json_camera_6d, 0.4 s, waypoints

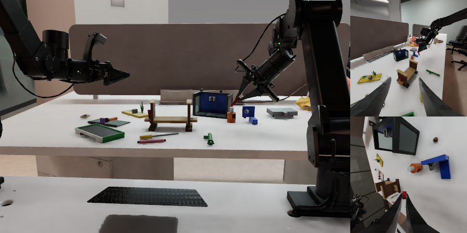R 203 -60 983, -62 63 47, 69 73 -7, 8. L -151 -119 871, 86 0 52, 51 21 -84, 59. Camera 264, 0 -97 -23
{"right": {"position": [0.203, -0.060, 0.983], "rotation": [0.381, -0.279, 0.881, 0.685, 0.725, -0.067], "gripper": 0.008}, "left": {"position": [-0.151, -0.119, 0.871], "rotation": [0.105, -0.979, -0.177, 0.507, 0.206, -0.837], "gripper": 0.059}}

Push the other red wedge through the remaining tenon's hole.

{"right": {"position": [0.148, -0.064, 0.970], "rotation": [-0.255, -0.788, 0.561, 0.570, 0.346, 0.745], "gripper": 0.000}, "left": {"position": [-0.151, -0.119, 0.871], "rotation": [0.104, -0.979, -0.177, 0.509, 0.205, -0.836], "gripper": 0.060}}
